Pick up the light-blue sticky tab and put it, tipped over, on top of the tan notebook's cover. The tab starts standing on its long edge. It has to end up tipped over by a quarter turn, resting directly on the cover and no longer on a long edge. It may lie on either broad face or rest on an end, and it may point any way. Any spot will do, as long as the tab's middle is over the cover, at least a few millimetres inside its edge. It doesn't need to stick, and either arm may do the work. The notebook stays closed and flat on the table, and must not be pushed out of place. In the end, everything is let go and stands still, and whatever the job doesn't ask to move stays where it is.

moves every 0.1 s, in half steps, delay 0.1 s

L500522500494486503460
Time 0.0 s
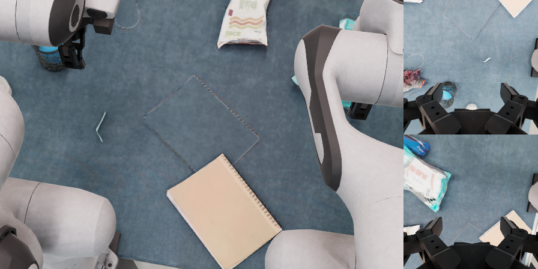C569 R569764370501600500488500401085e552681253 L448763393501600501483501401085e429680276

L500546500489472504460
L500568498483460509460
L500584500479454510464
L500590502480450512473
L501590504480450512482
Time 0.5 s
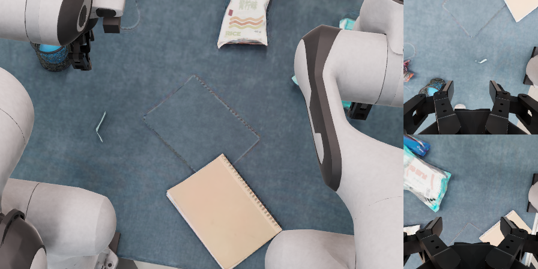C569 R569764370501600500488500401085e552681253 L448770393498600494501494400049e431678281

L503590504480450512491
L503588504480450514500
L503586504482448513500
L505586505482448515500
L503584506483450517500
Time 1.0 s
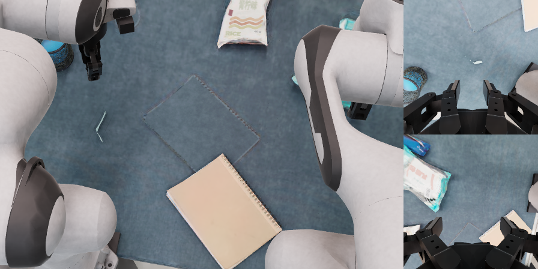C569 R569764370501600500488500401085e552681253 L447785392492598482532485407036e436673296

L503582508483450517500
L504582509483452519500
L502582512484452521500
L498584513484454525500
L498584513484454525500
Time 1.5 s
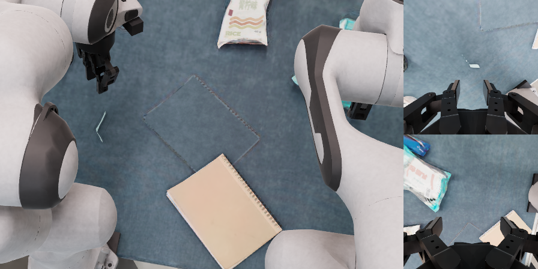C569 R569764370501600500488500401085e552681253 L448799391489595470561483423036e438672312

L498586513485454527500
L498586513485454527500
L498584513485458527500
L500576512486464525500
L500566512490470522500
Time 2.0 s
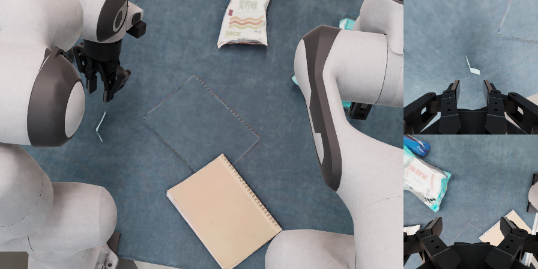C569 R569764370501600500488500401085e552681253 L448813391485590458582488444036e439674330

L500546512493480516500
L500538510494484513500
L499532508496486513500
L499530506496486513500
L499530506496486513500
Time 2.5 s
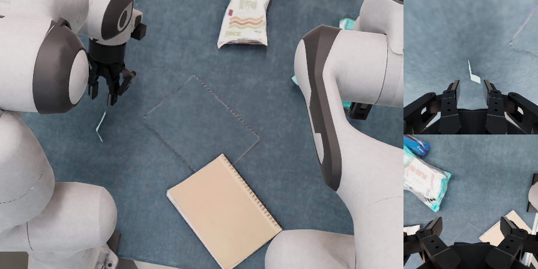C569 R569764370501600500488500401085e552681253 L448820392483586453589494456036e439678342

L499530506496488513500
L499530506496488511500
L499530504496490511500
L499524504496492509500
L497518505497496507500
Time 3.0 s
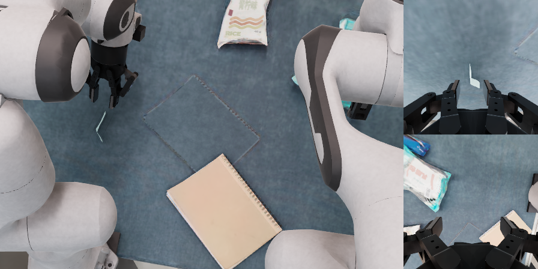C569 R569764370501600500488500401085e552681253 L448823392482585450593498463036e439680346

L497512505497498505500
L497508505
L497508505
L496508503
L496506501
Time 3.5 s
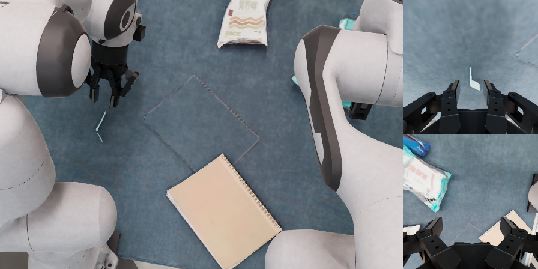C569 R569764370501600500488500401085e552681253 L448825392482585450593499464036e439681348

L498504500
hold
hold
L500496498
L500496498
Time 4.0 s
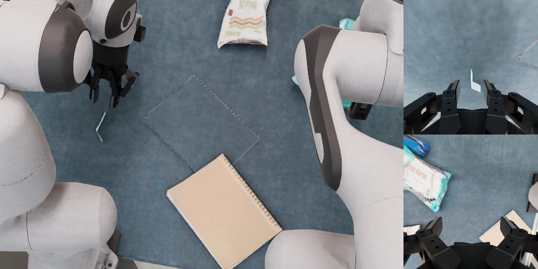C569 R569764370501600500488500401085e552681253 L448826393481584449593500464036e439681350

hold
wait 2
L497512492
L496524489
L495532485
L497536482
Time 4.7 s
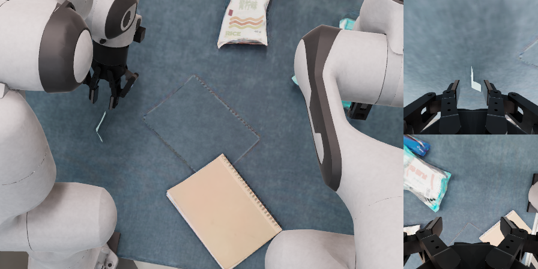C569 R569764370501600500488500401085e552681253 L447826392480583448593500464036e439682350

L497536484
L500534488
L500532490
L501530492
L498530490
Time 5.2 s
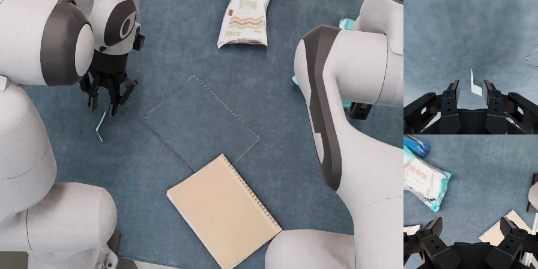C569 R569764370501600500488500401085e552681253 L446830390480582447593500464036e439683353

L499526492
L501520494
L502514498
L504512499
L502510500
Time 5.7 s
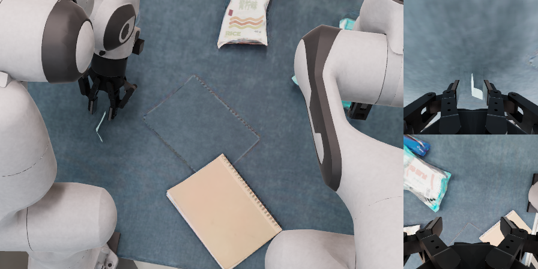C569 R569764370501600500488500401085e552681253 L446833389480582447593500464036e439684354

L502508498
L501506496
hold
hold
hold
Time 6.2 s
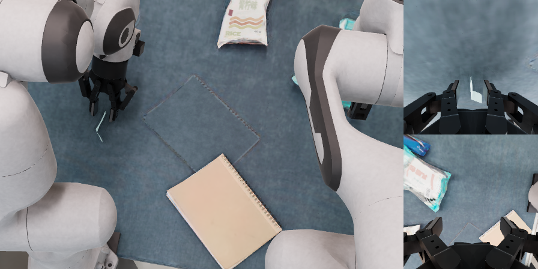C569 R569764370501600500488500401085e552681253 L446834388481584449593499464036e439684354

hold
hold
L498498502500500502464
L498498502500500502464
L500498502500500500468
L500498500500500500477
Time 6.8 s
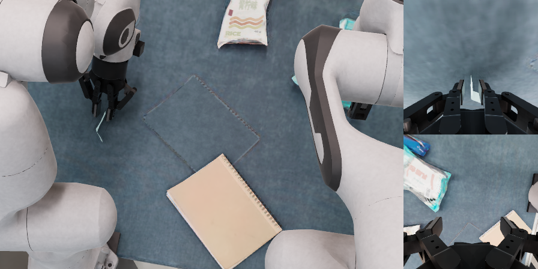C569 R569764370501600500488500401085e552681253 L446834388480584449593500464018e439684354

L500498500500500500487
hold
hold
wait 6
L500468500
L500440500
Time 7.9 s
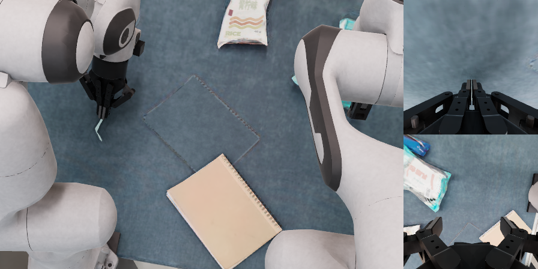C569 R569764370501600500488500401085e552681253 L446834389480584449593500464002e439683353

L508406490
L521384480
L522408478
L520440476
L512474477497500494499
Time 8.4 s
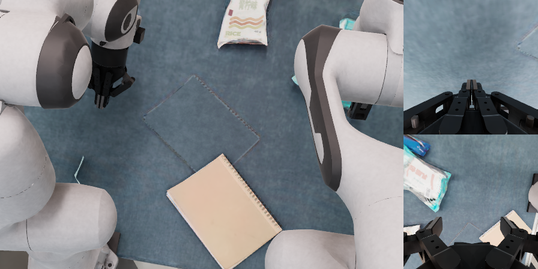C569 R569764370501600500488500401085e552681253 L447820389478584451593503464002e440678343

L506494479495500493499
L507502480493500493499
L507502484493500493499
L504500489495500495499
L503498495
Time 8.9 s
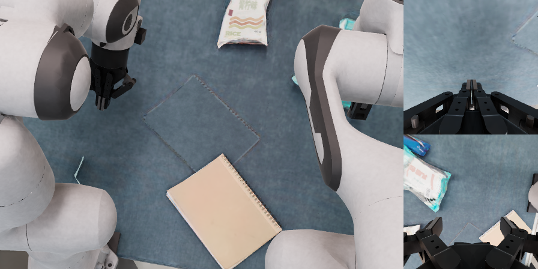C569 R569764370501600500488500401085e552681253 L448818387479584450593501464002e440677339

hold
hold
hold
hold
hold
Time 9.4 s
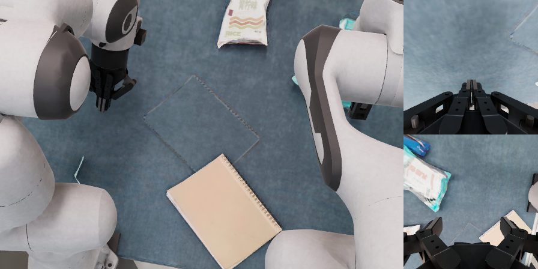C569 R569764370501600500488500401085e552681253 L449818386480584449593500464002e440677339

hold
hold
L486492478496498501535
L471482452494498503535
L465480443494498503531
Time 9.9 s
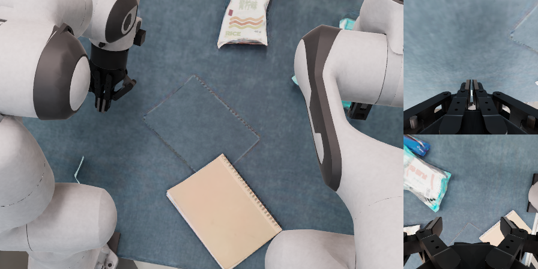C569 R569764370501600500488500401085e552681253 L448817385480583448593500464009e440677339

L458492428494498503523
L456504427494498503514
L456512427494498503505
L466512447
L473520462
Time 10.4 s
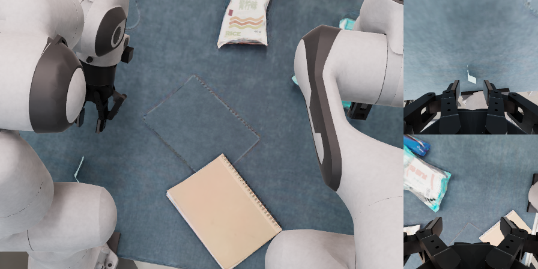C569 R569764370501600500488500401085e552681253 L442817374480579442594499466036e439675334

L479528475502500502500
L480532481
L481534485502500502500
L480534489
L480534491
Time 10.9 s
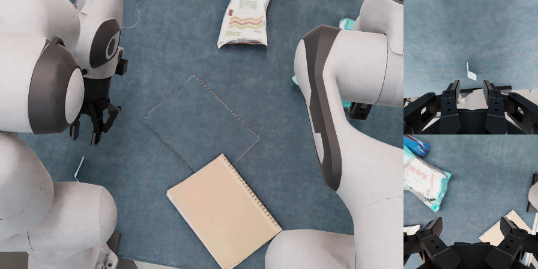C569 R569764370501600500488500401085e552681253 L440819368481578440595499468036e438675333

L482534493501502504500
L482534493
L483534495
L483530497
L484526501
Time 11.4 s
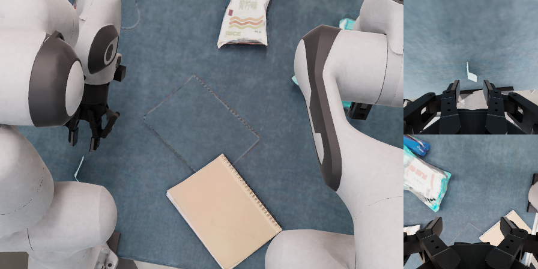C569 R569764370501600500488500401085e552681253 L439822366481577439595498468036e438676336

L484522503
L487518504505502503500
L487518504505502503500
L487518504505502503500
L490514502
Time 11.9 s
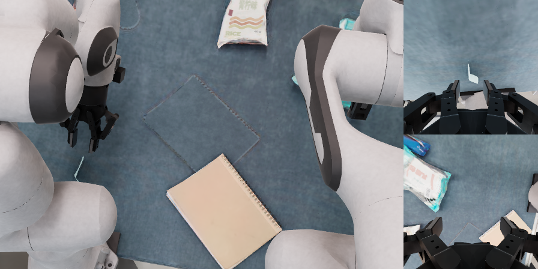C569 R569764370501600500488500401085e552681253 L438823366481577439595498467036e438676337

L494510499
L498506500
hold
hold
hold
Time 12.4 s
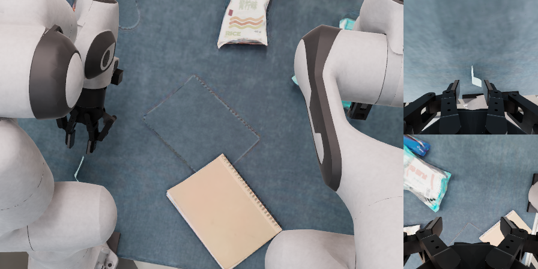C569 R569764370501600500488500401085e552681253 L437825366480578440595499467036e437676338

hold
hold
hold
hold
hold
hold
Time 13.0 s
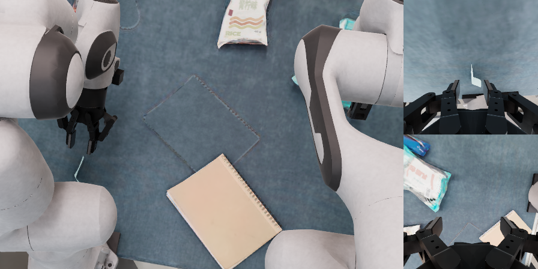C569 R569764370501600500488500401085e552681253 L437825366479578440594500467036e438676338

hold
L499512494
L498524488
L497532484500498500500
L496536480
L497534482
L497530484
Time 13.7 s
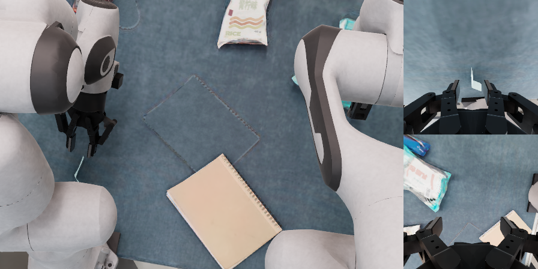C569 R569764370501600500488500401085e552681253 L436828365480578441595500468036e437677340

L497526486
L498524488
L498524488
L498520488498498500500
L498516490
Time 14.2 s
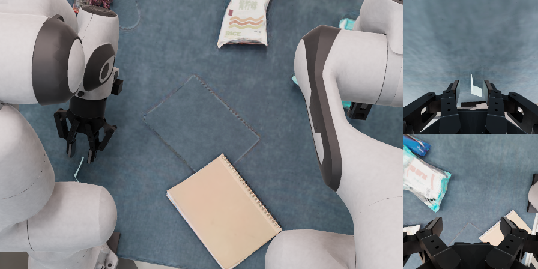C569 R569764370501600500488500401085e552681253 L436833363480578440595500468036e437679344

L499510494
L499508496
L500506498
L500506498
L500504498
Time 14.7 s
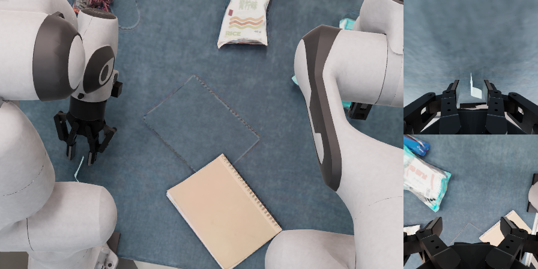C569 R569764370501600500488500401085e552681253 L436833362480577440595500469036e437679345

hold
hold
hold
hold
hold
L500500500502500500464
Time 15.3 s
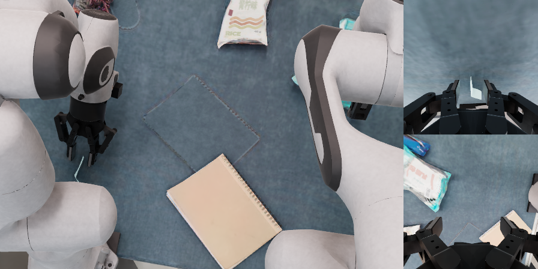C569 R569764370501600500488500401085e552681253 L436834362480577440595500469036e437679346

L500500500502500500464
L500500500500500500467
L500498498500500500477
L500498498500500500486
L500498498500500500495
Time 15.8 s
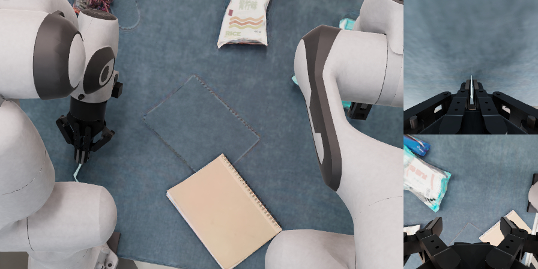C569 R569764370501600500488500401085e552681253 L436834362480578440595500469004e437679345

hold
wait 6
L498468500
L498438500
L511404494
L524382487
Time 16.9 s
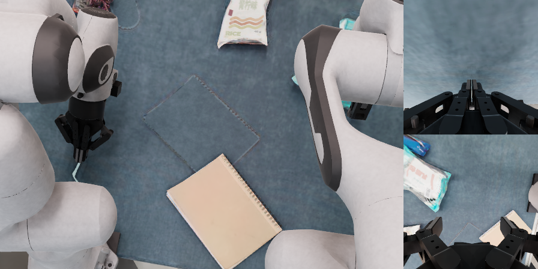C569 R569764370501600500488500401085e552681253 L435831363480577440595501469002e437678342

L528404487
L524436485
L518468485499502494498
L515486483495500493498
L516494485493500493498
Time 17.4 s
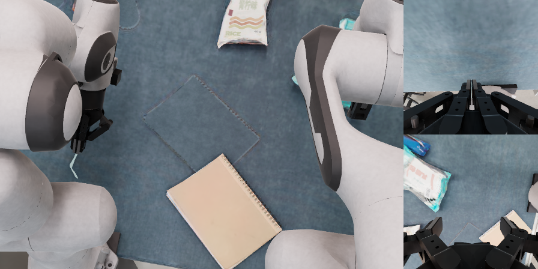C569 R569764370501600500488500401085e552681253 L436818363478579442595504469002e438673327

L516494489493500493498
L513494494495502495498
L510496498
L506496501
L503498504
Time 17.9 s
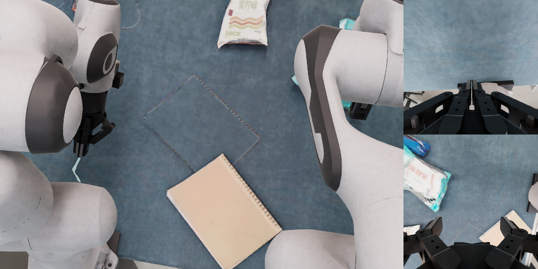C569 R569764370501600500488500401085e552681253 L438818360480577440595501469002e438673327

L499498504
L499498504
L499498504
hold
hold
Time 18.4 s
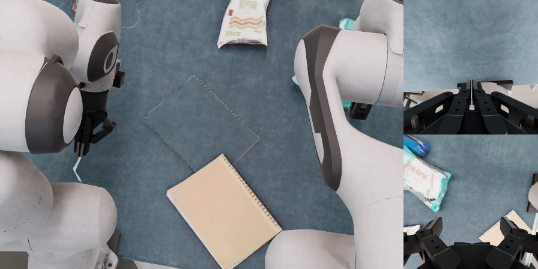C569 R569764370501600500488500401085e552681253 L439818361480577440595500469002e438673327

hold
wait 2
L521494492497506486498
L542486486495514472498
L559482479495518460498
L567480478496522458498
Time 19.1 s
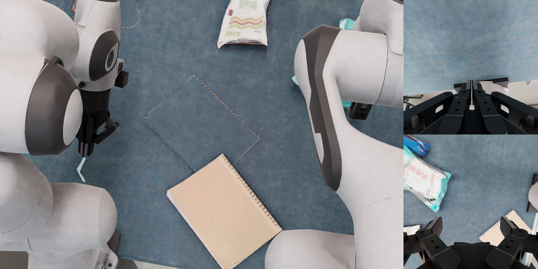C569 R569764370501600500488500401085e552681253 L442817360485578439593491466002e439673326

L566480474498522456498
L566484470498524456498
L565486468500524455498
L565490468500524455498
L565492468502522455498
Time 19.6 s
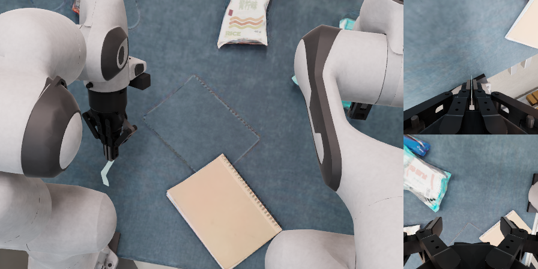C569 R569764370501600500488500401085e552681253 L458813356501578437579461452002e439672320

L563494468504522455498
L563496468506522456498
L561496468506522456498
L561500468508522456498
L562502470510522455498
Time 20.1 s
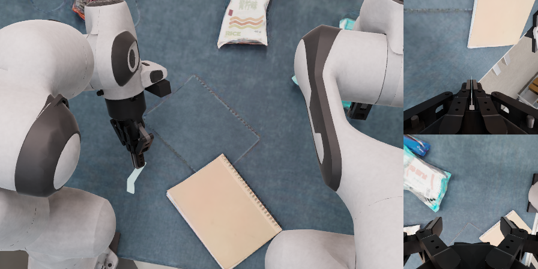C569 R569764370501600500488500401085e552681253 L471811352514576437558442443002e439672316

L562506470512520457498
L560510473514520457498
L558514475517520458498
L557518477519518458498
L557520477521518460498
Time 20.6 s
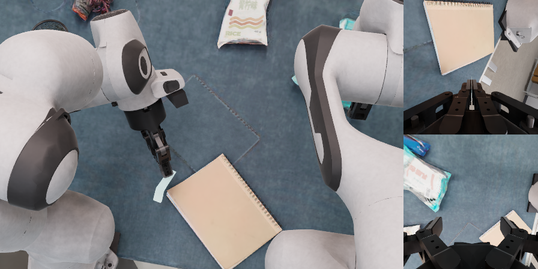C569 R569764370501600500488500401085e552681253 L485810347529573437529431434002e439672314

L557524477521518460498
L555528478521518462498
L555532476521518462498
L553540476524516463498
L553546476524516463498
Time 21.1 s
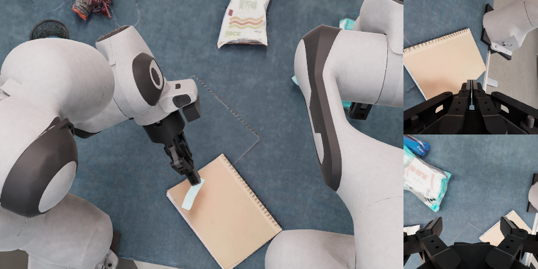C569 R569764370501600500488500401085e552681253 L499810343544568441500435424002e440672315

L549554477524516465498
L541558480523516469498
L526554485518512478498
L515556491514508487498
L509556496511506494498
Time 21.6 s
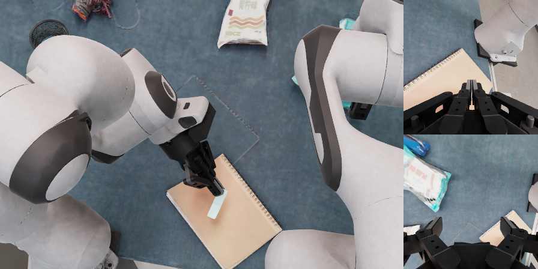C569 R569764370501600500488500401085e552681253 L510814338555563445478448418002e444673320

L508554501510504498498
L506552499508502501498
L504548499507502503498
L502546498505502503498
L502544498505502503498
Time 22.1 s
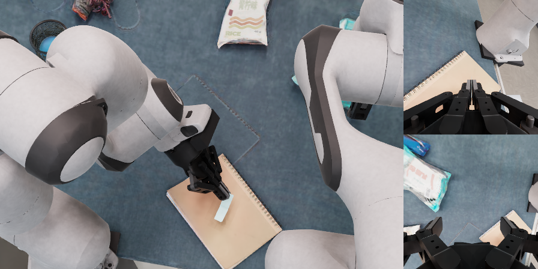C569 R569764370501600500488500401085e552681253 L513819338558561446473453416002e449674326

L500544498505502503498
L498542498505502505498
L496536499503500508498
L494532499503500508498
L492528499503500508498
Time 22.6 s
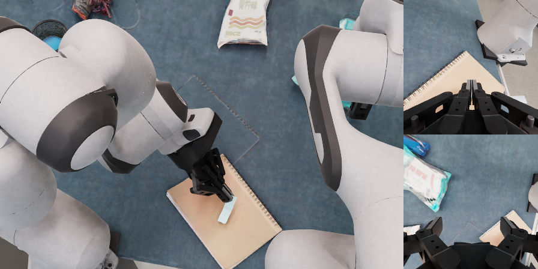C569 R569764370501600500488500401085e552681253 L515822337559561446471454416002e451676330

L490526500503500508498
L488526500503500508498
L488526500503500508498
L489522498503500506498
L494514499
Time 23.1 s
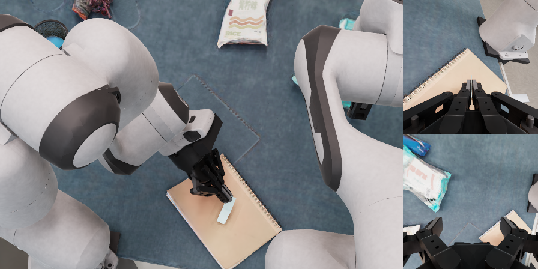C569 R569764370501600500488500401085e552681253 L514824337558562447472455416002e452676331

L496508501
hold
hold
hold
L498500502500500500540
L498500502500500500540
